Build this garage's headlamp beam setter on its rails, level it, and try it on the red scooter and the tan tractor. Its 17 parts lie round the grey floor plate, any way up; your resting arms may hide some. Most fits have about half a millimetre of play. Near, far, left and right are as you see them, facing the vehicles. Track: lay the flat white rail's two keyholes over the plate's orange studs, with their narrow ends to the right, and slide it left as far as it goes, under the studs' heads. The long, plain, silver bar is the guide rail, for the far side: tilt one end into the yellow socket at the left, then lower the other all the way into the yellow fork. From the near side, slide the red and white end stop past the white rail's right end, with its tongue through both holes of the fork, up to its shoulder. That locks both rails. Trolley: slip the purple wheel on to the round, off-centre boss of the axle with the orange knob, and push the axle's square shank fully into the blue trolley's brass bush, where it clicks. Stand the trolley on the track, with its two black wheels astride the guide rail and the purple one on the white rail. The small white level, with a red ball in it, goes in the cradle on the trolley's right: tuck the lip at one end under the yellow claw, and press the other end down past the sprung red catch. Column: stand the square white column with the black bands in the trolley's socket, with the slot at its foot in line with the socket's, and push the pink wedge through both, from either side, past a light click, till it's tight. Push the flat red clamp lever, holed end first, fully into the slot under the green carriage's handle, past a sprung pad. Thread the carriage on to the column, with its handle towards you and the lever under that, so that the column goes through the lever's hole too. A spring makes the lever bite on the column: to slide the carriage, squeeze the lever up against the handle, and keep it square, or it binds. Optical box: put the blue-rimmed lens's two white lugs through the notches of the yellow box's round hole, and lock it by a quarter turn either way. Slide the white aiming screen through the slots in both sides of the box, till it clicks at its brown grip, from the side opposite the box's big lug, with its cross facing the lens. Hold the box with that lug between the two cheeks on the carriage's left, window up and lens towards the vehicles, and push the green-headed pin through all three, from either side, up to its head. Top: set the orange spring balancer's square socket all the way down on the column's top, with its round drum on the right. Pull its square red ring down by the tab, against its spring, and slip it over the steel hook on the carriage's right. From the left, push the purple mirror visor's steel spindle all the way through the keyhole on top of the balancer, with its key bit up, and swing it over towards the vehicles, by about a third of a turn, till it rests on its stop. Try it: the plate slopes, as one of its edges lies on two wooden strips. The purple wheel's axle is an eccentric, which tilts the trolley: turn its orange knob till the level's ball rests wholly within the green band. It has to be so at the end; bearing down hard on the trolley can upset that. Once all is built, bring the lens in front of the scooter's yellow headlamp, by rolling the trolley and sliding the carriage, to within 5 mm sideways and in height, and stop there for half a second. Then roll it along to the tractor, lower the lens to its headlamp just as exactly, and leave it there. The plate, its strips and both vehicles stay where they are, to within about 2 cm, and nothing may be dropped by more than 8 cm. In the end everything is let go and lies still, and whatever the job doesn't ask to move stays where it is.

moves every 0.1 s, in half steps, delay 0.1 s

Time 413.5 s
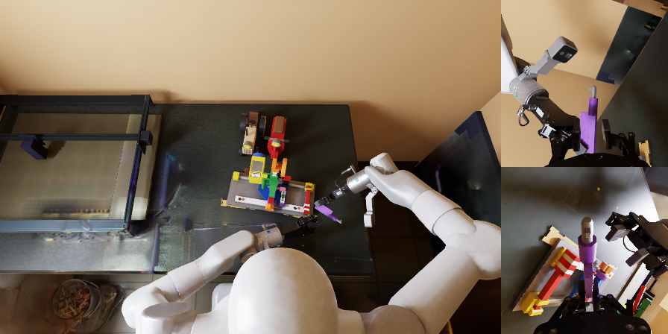C565 R559776346433572480445434449008e624688295 L561772331594503534508595469028e434750268

R500496504 L513502507505500507500
R498496504 L514504505503500506500
L514502503504502504500
L514502505506502505500
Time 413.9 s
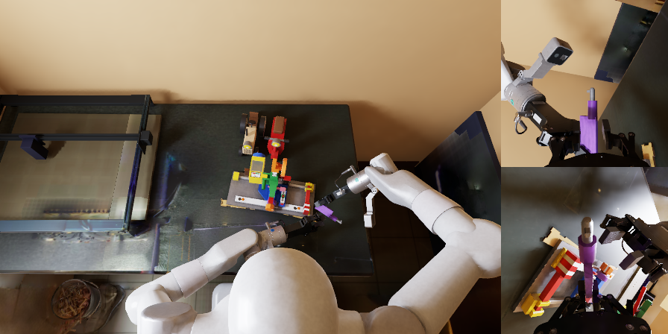C565 R559776346433572480445435448008e624687295 L564773332594506533504596472028e436750270

L510502505506500505500
L504500502
hold
hold
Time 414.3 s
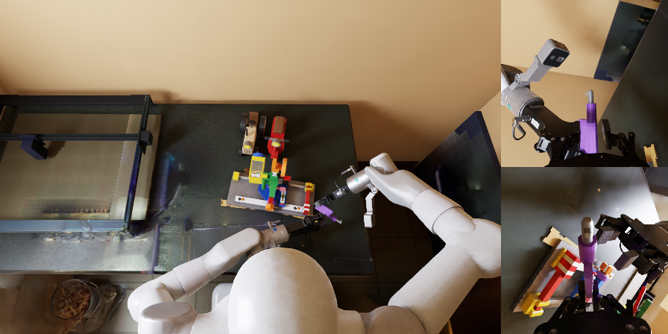C565 R559776346433572480445434448008e624687295 L565773332594507533502597474028e437750271

hold
L514502505
L526504506502500502500
L524504506
L518502506
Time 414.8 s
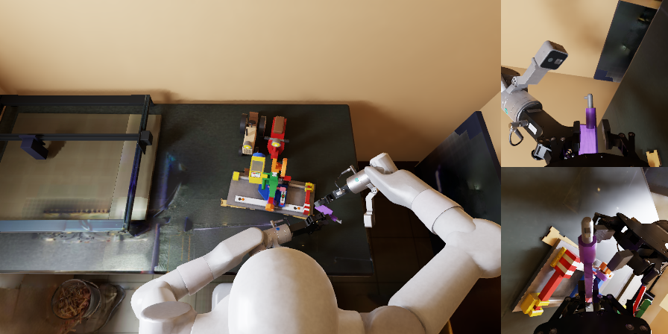C565 R559776346433572480445434448008e624687295 L568774333594508533501597475028e439751272

L515502507
L515502507
L514502505
L508502505
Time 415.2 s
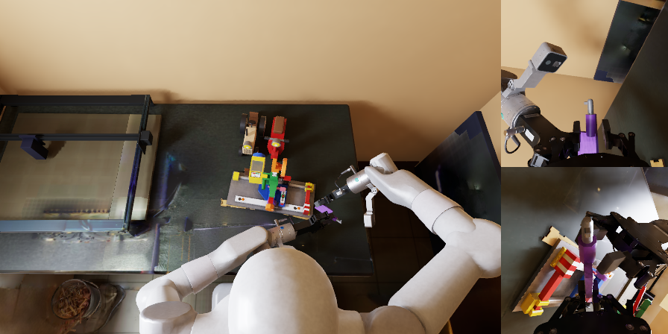C565 R559776346433572480445434448008e624687295 L571774334594508533501597475028e442751273

L508502505
L510502505
L510500503
L506502503
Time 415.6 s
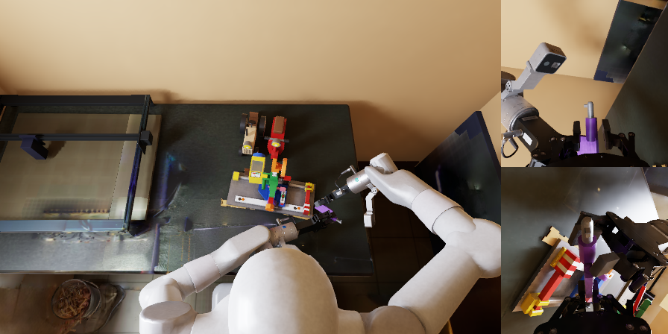C565 R559776346433572480445434448008e624687295 L573774335594508533501597475028e444751274

L504502502
L502500502500500500472
L500500502500500500472
L500500502500500500482
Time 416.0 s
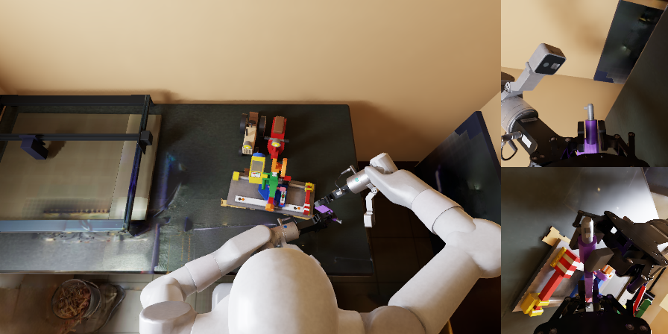C565 R559776346433572480445434448008e624687295 L574774335594508533501597475016e445751274

L500500500500500500486
L500500500500500500486
L500502500500500500486
hold
L500500500
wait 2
R500500500500500500514
R500500500500500500510
R500500500500500500508
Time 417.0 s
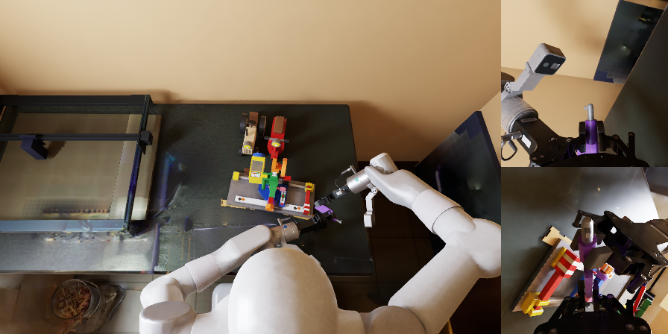C565 R559776346433572480445434448013e624687295 L574774335594508533501597475014e445751274

hold
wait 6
R524474506
R547450514
R539462516
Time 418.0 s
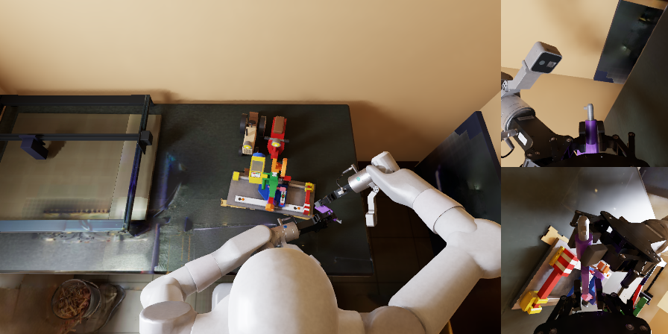C565 R561772347433571479446434448017e624686295 L574774335594508533501597475014e445751274

R515486507
hold
hold
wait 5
R493490505506496499540 L473490491503492490490
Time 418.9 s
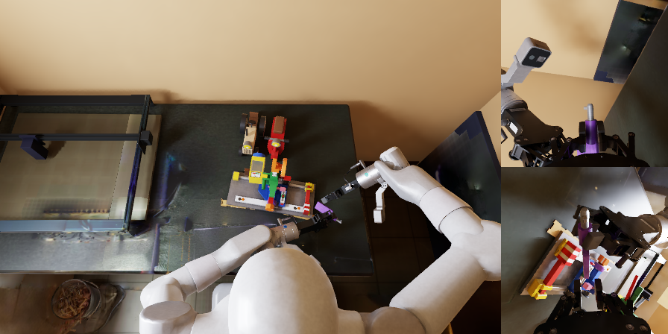C565 R564769348433572480445434448017e625683294 L574774335594508533501597475014e444752273

R485480509514492499540 L445478483504482480490
R485480509512494501540 L452490481502486484490
R485476509512494503523 L455480488501488486490
R483474510514494503512 L444464497506484482490
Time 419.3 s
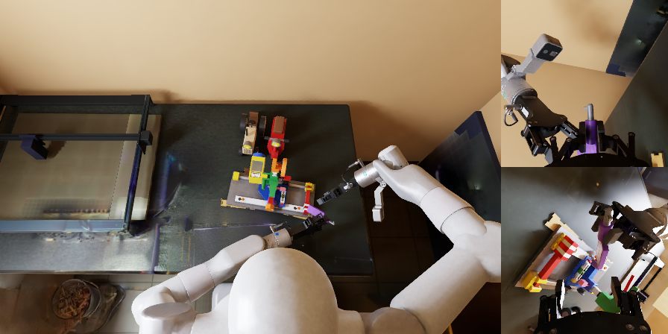C565 R563767349434573482447438442063e626682293 L566770333591497541513597478014e439752267

R481470512514494501500 L438466494506482482490
R483470510514492501500 L440466498505484486490
R481466512514492501500 L439460504505486486490
R481466512514492503500 L437458508507486489490
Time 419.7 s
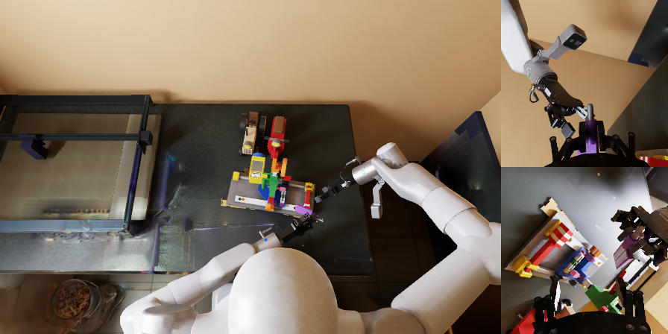C565 R559762351435574486450444434071e627680292 L554762332585485551526595485014e432752260

R481464512516492503500 L441460510507486491490
R481464512516492502500 L442458515507486491490
R481462512514494501500 L442456517509486491490
R479462514514492501500 L442456519509486493490
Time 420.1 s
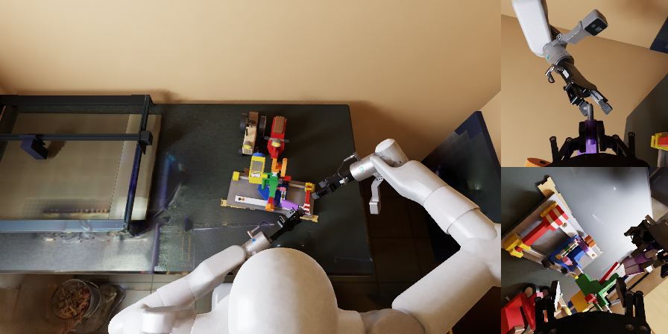C565 R556756352435575489454450427071e627678291 L542753335578476558534594493014e426750256

R479462514516492502500 L444456521509488495490
R479462512516492503500 L444454523511488495490
R479462512514492503500 L443456529512486497490e481490484
R479462512514492501500 L445458531512486499490e485492487
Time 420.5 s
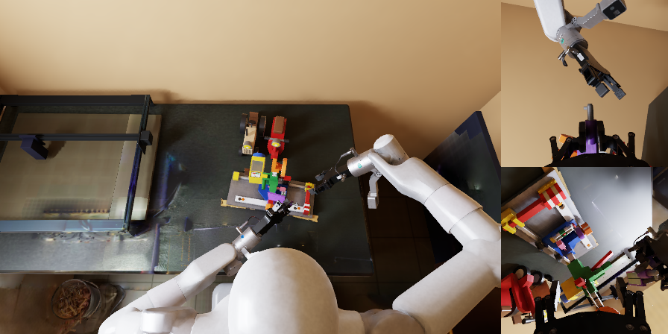C565 R552749355435575493458457420071e627676290 L531744340572469562538592503014e421747254

R477462512514492501500 L447458531512488499490
R477464512516492502500 L449458533514488501490
R477466512516492502500 L448460539514486503490
R477464512514492501500 L448458541516486503490
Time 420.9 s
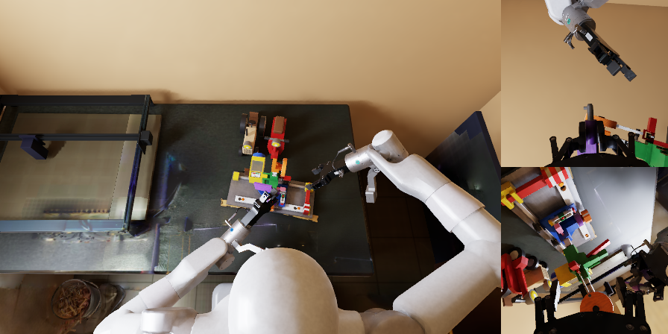C565 R549743357435576497463464414071e627674290 L521736346566463565537592514014e418745253

R477466514514492501500 L451464548519486508490
R473466513516490503500 L455470554523484512490
R477472510514492503500 L463478549519486510490
R475472510516492502500 L473492552521486514490
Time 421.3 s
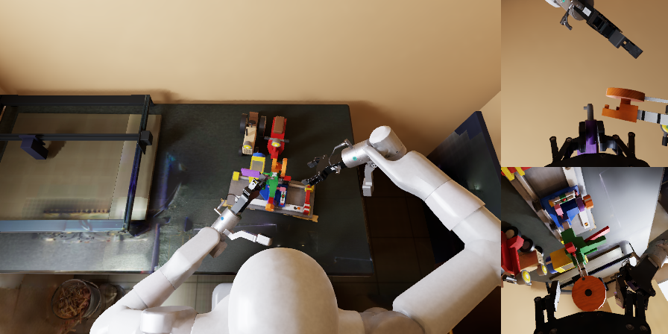C565 R545737359434575501468472409071e627672290 L512730356562458566529591530014e416743256

R471472511518490502500 L481504556524484518490
R477478508512492501500 L486504541515488511490
R479486506512492501500 L497512530511492509490
R479488508514492501500 L503520528513492513490
